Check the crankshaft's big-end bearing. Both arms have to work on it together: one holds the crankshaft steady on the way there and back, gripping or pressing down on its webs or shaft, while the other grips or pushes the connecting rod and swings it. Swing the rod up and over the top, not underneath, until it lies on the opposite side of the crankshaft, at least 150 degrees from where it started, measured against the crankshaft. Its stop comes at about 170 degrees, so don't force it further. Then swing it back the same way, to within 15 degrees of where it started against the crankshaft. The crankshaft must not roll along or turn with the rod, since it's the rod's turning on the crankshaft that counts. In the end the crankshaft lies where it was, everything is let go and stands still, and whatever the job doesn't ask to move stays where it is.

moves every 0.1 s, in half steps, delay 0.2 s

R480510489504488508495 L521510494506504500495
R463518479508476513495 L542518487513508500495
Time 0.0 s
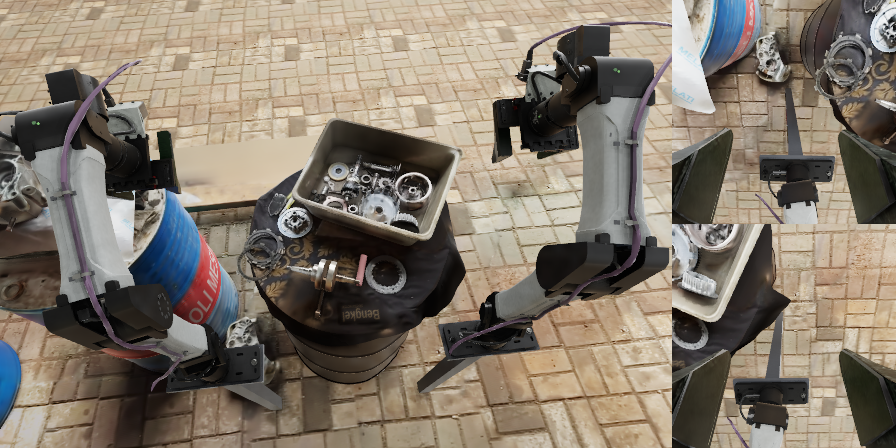C558 R585637375494587549599501510087 L408639357496589546599498513087

R440524465511470516489 L565524477519508500488
R425512460519468519492 L575514477527508501491
R417506464523468520495 L573510482529504501495
R416510468523468520492 L567516489527500501491
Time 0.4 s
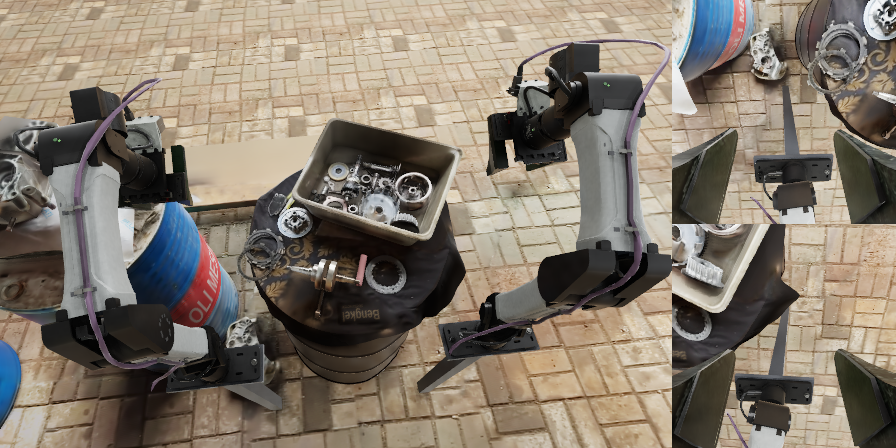C558 R580644370486587547598506519075 L418646352500588548600497505074

R417516470520468521492 L566520492525498500491
R417518472518470521495 L562522491523496499494
R417516472518472521491 L561520489525496500491
R417516472518474523491 L561520489525494500492
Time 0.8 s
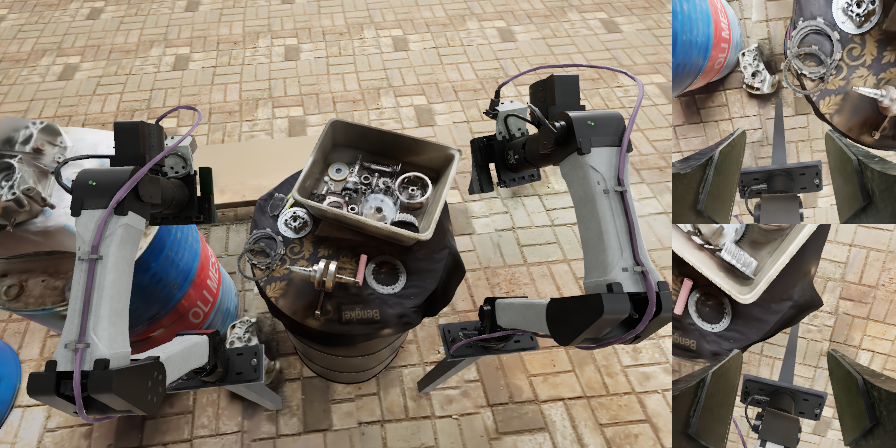C558 R569650364472583548593512535068 L431652348504583555600496498065

R418516473518476523495 L559522488526492498495
R420516473517476525492 L556522489526490498491
R418516475517476525492 L554524491527488496492
R420516475516476527495 L553524492527488496495
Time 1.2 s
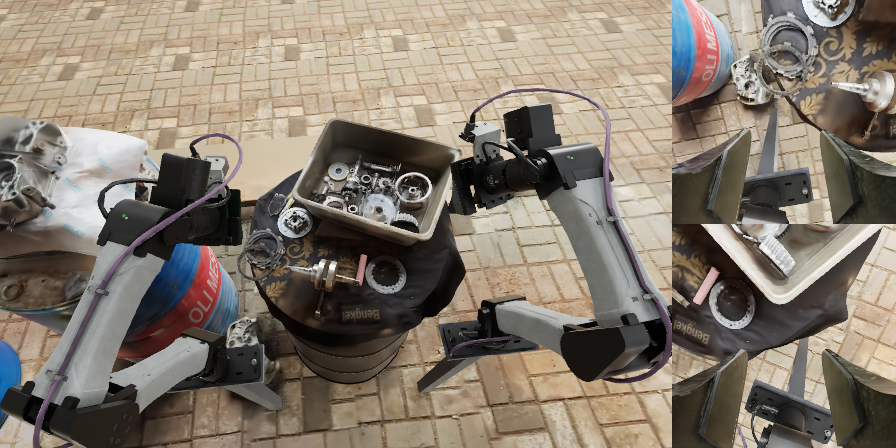C558 R558656358459578547586516548057 L443658343507579560600497491054

R418518475516476527491 L551524492529488495491
R417518477516476527492 L551526492529488495491
R417516477516476527495 L551524492530488493494
R418516479516476527495 L549526493528486491495
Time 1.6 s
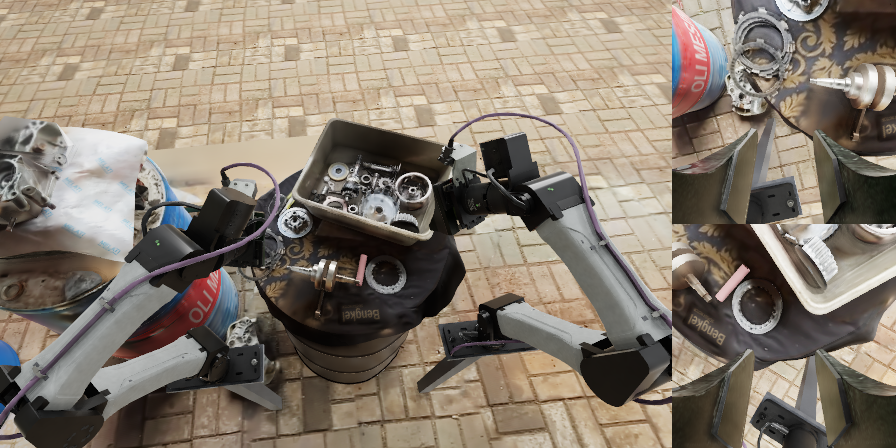C558 R547664352447573544577520560044 L454667337510575566599500486040

R420516482518476529500 L549528491528486491500
R421514484518478529500 L549528491528486491500
R418514485518478529500 L549532491528488491500
R416514487518476529500 L547536491528488491500
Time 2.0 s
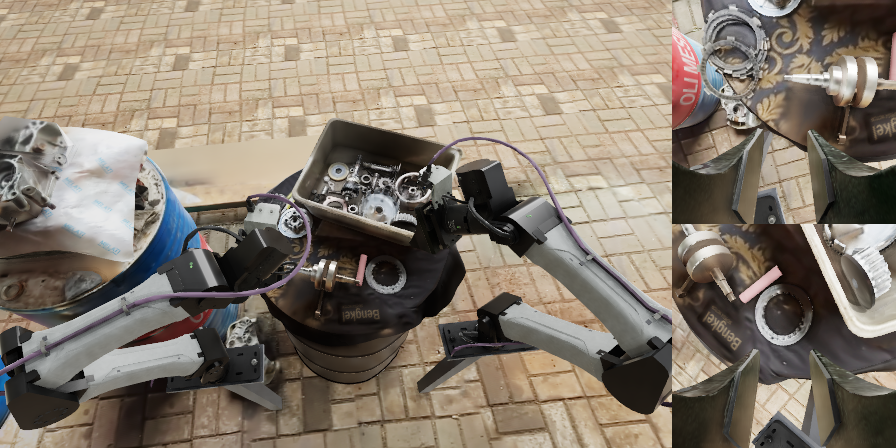C558 R537673347437567538567523570040 L464674332513569572598500482036

R418514487518476529500 L546540490527490490500
R421516491518476529500 L544540487527490488500
R418518492517476531500 L543542485527492488500
R418518494517476531500 L541542484528492486500
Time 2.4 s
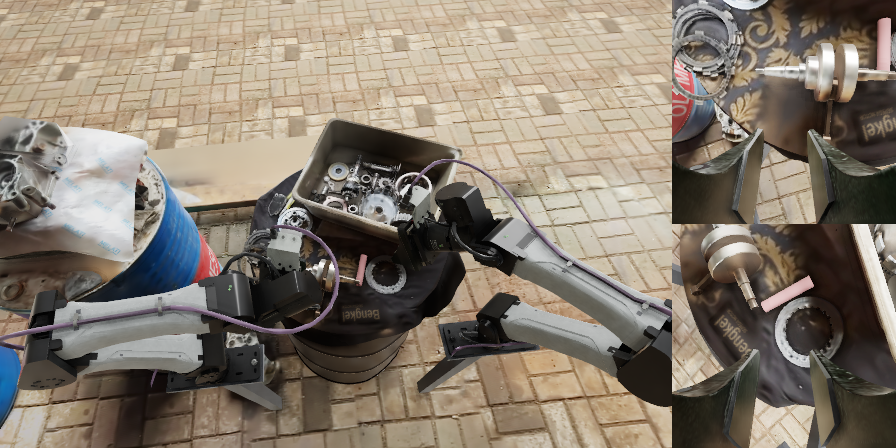C558 R527681343427560532556524579040 L472684327514563576598503480036

R420518494517474531500 L535544484525494487500
R425510498516476533500 L528540486523494487500
R430502500515476530500 L522532491523494487500
R437490500517478531500 L519524494522494486500
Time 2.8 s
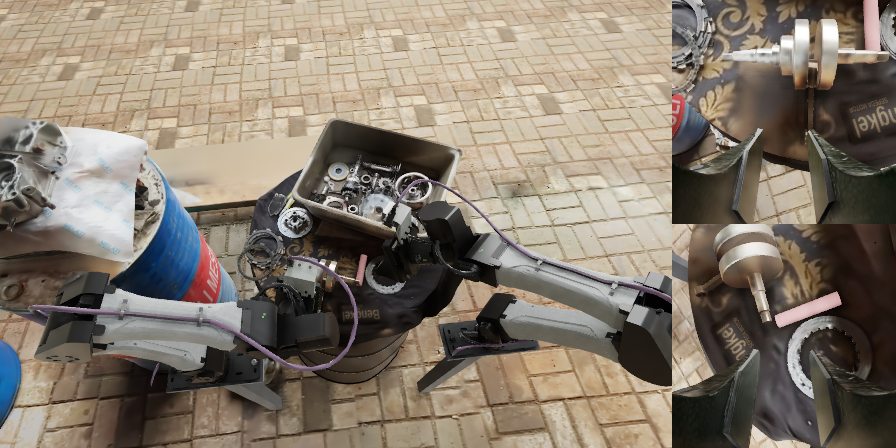C558 R519693341421556526546525585040 L478695322516557581597504478036

R445480501516480528500 L513514498519494487500
R454480497515480526500 L506508500518496489500
R460482499515480524500 L501506503517496493500
R465486497514480522500 L497506503518498496500
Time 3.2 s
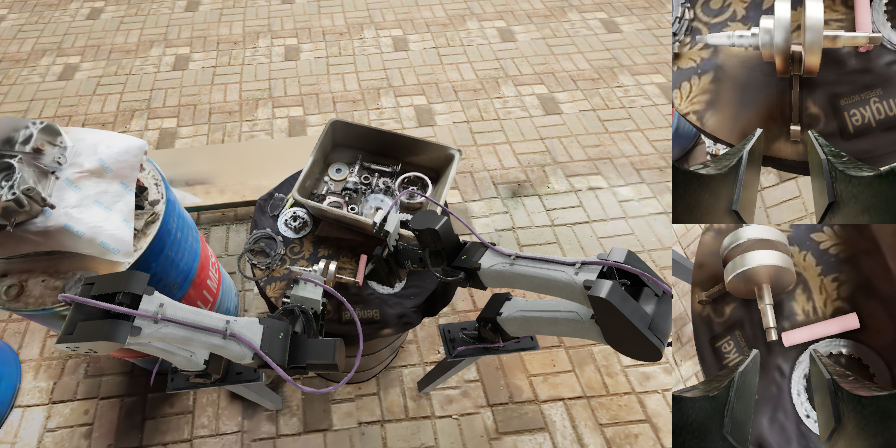C558 R513696342416549522538526589040 L481700319518552583598501478036

R470488496513480519500 L497504503518498497500
R472484497513482519500 L497504503518500497500
R473484497513482519500 L497502503518500497500
R476488496511482518500 L494504504518500497500
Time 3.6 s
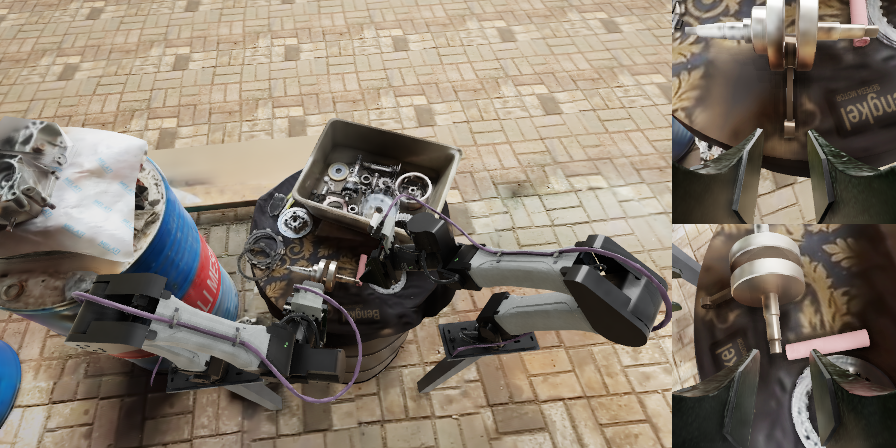C558 R510698341412544518531526591040 L482703318520549585597501477036

R480486497509484516500 L494498506515498499500
R484480499510488514500 L493494508513498500500
R485476499511490512500 L492488510513498500500
R490478499508492509500 L492488510513498500500
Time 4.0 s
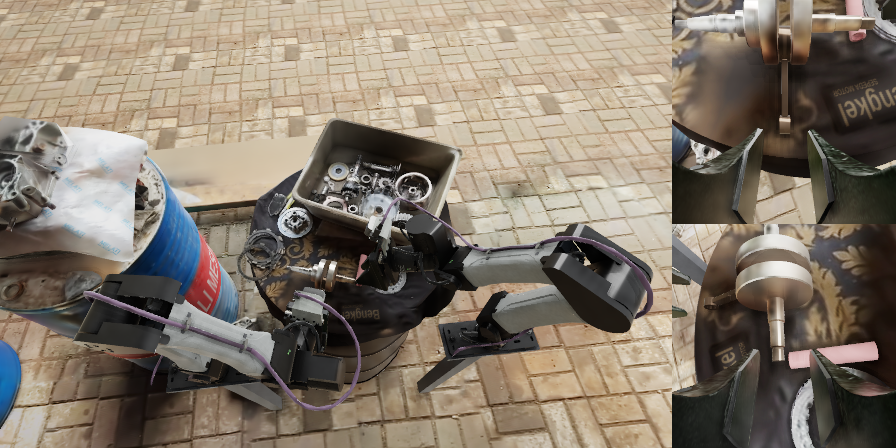C558 R508700341410541514526525593040 L482705317521547586597500476036

R492482497506492508500 L492488510513498500500
R492484497506494508500 L491488509512498502500
R492486497504494506500 L491492508509498503500
R496490499503496505500 L490494505507498504500
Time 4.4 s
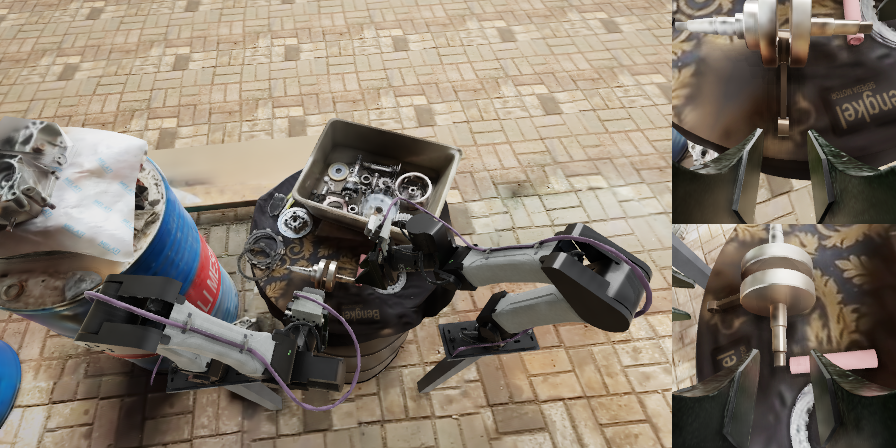C558 R507698341409538513523524594040 L483704318521545587597499477036

R498494499 L490498505504500506500
R497494501 L491498503
L493500502
L494500500
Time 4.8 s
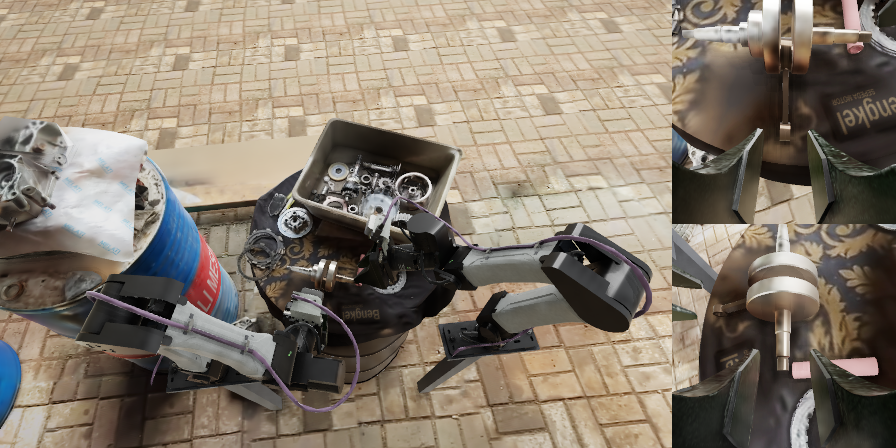C558 R506697341408536512521523595040 L482704318521542588597499477036

hold
hold
hold
hold
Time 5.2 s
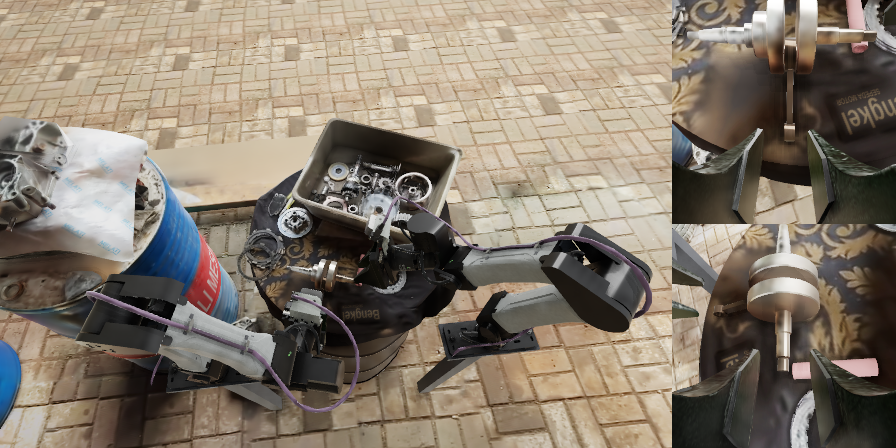C558 R506697341408536512521523595040 L481704318520542588597501477036

hold
R490516499 L507514504
R482528496503502499500 L509524509
R480536496 L513530511
R482534496503504499490 L520532511497498495490
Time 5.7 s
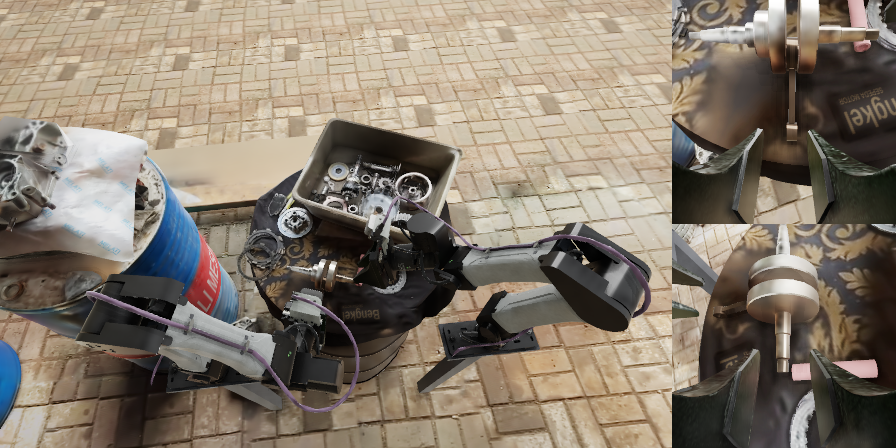C558 R505698341407536511521523595040 L481705319520542588597503476036

R486526504502506501490 L522528509497498491490
R488522504501508503494 L523524508497498491494
R491520503500508500500 L521522507497500491500
R491518501500508500500 L521520507497500491500
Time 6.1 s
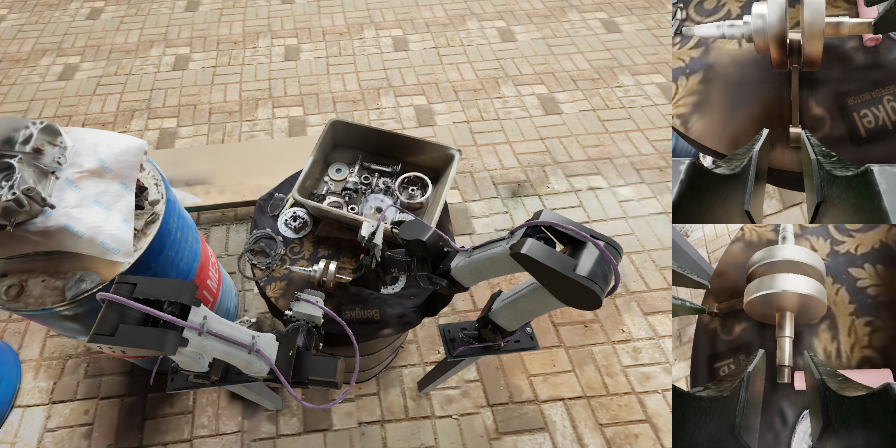C558 R503703340408537511520522596030 L481709320519542589597505477026

R493518502500508500500 L518524508496500492500
R493522502498506499500 L518524508496500492500
R496520501498506499500 L517520506496500494500
R497516501498506499500 L516514503494500494500
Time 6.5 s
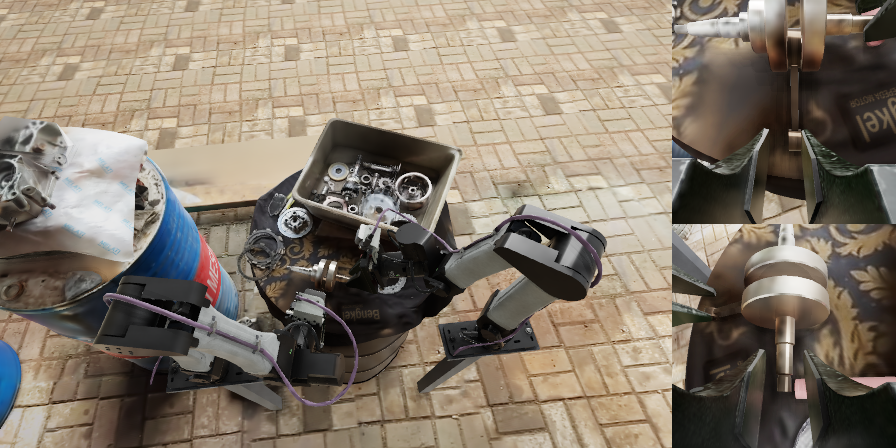C558 R501705340407536511519522596030 L481711322519541589597505477026

R500510500498506499500 L516510501494500494500
R502510501499506497500 L515510499494500494500
R504512499497506497500 L513510498494500494500
R505514497497506495500 L513510498494500494500
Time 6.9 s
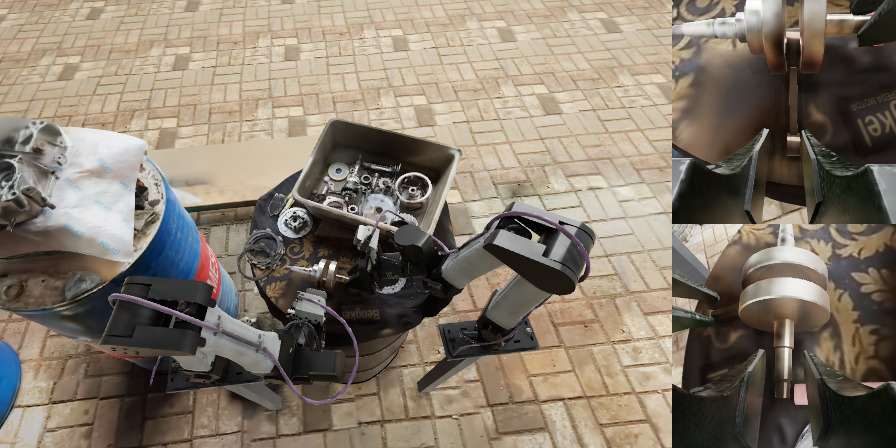C558 R500705340407535511519521596030 L482712322519541589597505477026

R505512497497504497500 L511510497496500494500
R504510499 L507508498
R502506501 L505504497
hold
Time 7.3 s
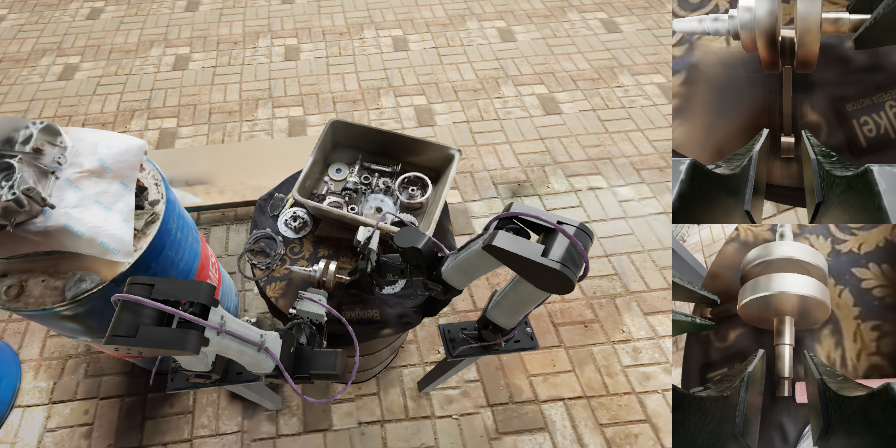C558 R501707340408536512521522595030 L483713322520542589597502477026

hold
hold
hold
hold
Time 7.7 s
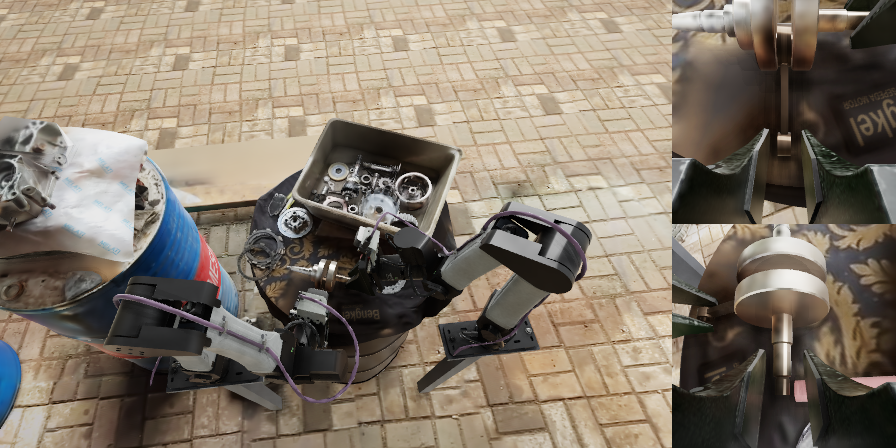C558 R501707340408536513522522595030 L483713322521542588597501477026

R500500500500500500469 L500500500500500500480
R500500500500500500469 L500500500500500500480
R502500501501500498485 L500500500500500500489
R502500501501500498486
R502500501501500498486
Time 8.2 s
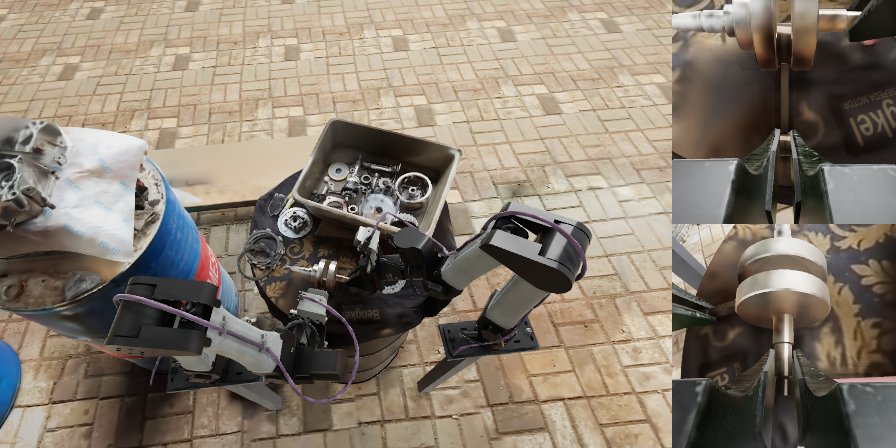C558 R501707340408536513522523595014 L484713322521542588597501477008

R502500501501500498486
L487498489487502513500
L474498477475506523500
L479482474460506527500
L481472475449508527500
L482466477442510529500
L486462478441512527500
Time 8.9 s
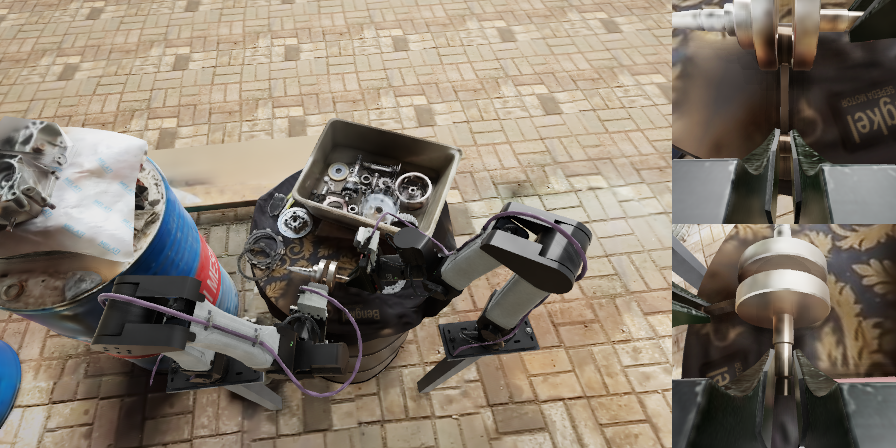C558 R501707339408536512521523595014 L483710321518555581597500478008

L487458481441514527500
L489454484439514524500
L491452489441514520500
L492450491439514518500
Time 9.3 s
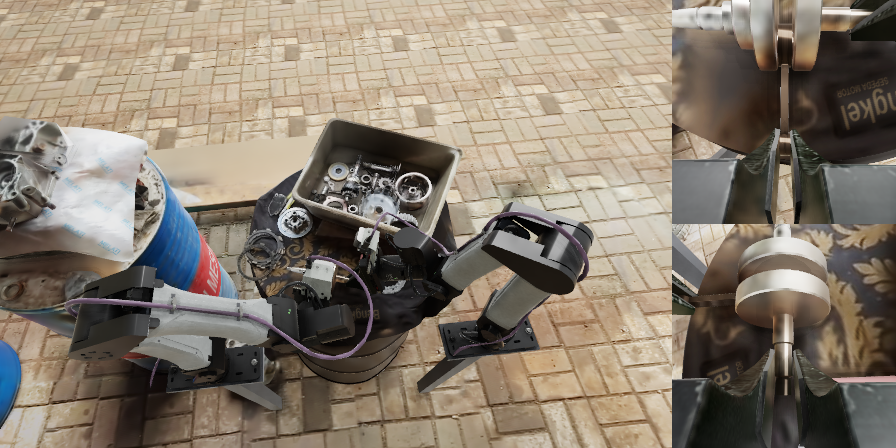C558 R501707339408537512521523595014 L484705321513578562597501478008

L493450496441514518500
L494452498439514518500
L497452503440512516500
L498450506442512515500
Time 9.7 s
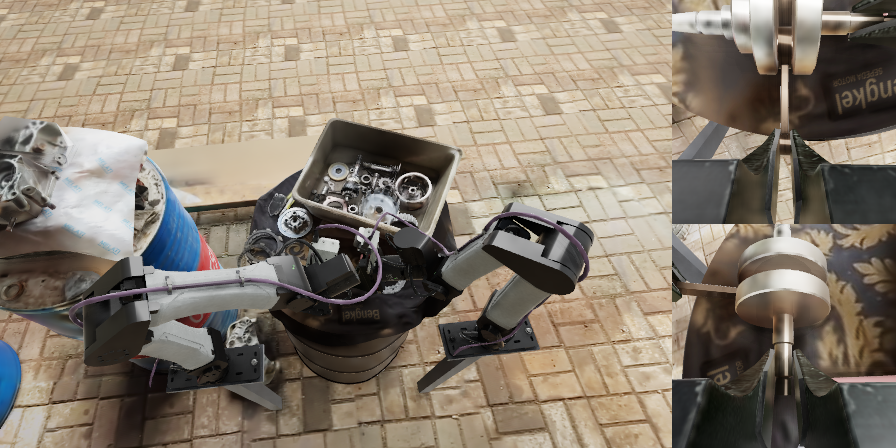C558 R501707339408537512521523595014 L484699323508593535597500478008

L504454512448508510500
L508460515456504506500
L511462516465500503500
L512466515477500499500
